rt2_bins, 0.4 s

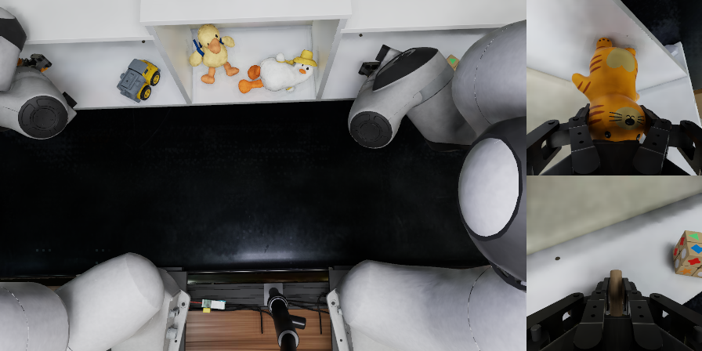R 506 -310 138, 67 -37 -64, -48 -88 0, 14. L 479 514 195, 55 59 -59, -73 68 1, 49. Camera 80 -19 931, 22 1 -97, -1 -100 -1

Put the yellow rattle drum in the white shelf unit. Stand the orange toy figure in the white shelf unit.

0 128 128 128 128 127 128 128 128 127 128 127 128 128 0
